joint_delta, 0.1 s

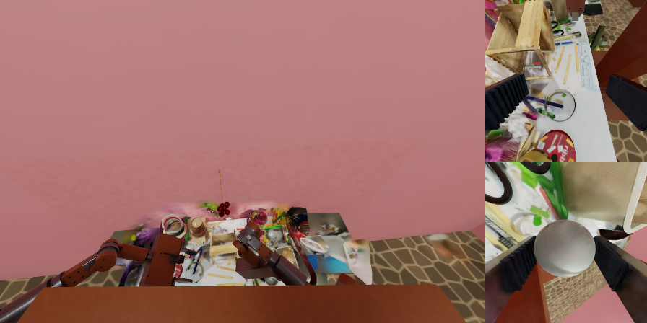R joints 121 -102 -139 -72 1 124 49, 250 -121 67, -7 -45 -89, -4 -89 45, 58. L joints -81 -54 129 -126 -51 59 46, 272 200 136, 3 -71 -71, -100 -4 0, 88. Torso joints 90. Base. Camera 55 1 871, 75 -1 -66, -1 -100 1

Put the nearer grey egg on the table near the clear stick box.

R494502499510500500503496 L500500500500500500500499 B500500500
